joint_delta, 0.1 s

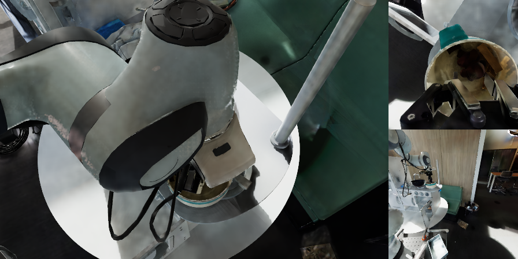R joints 5 14 -11 -99 0 114 60, 629 -69 295, 1 -4 -100, 92 39 0, 48. Camera 487 -178 805, 34 30 -89, 64 -77 -1

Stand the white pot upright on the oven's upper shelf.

R500491499531498460500500
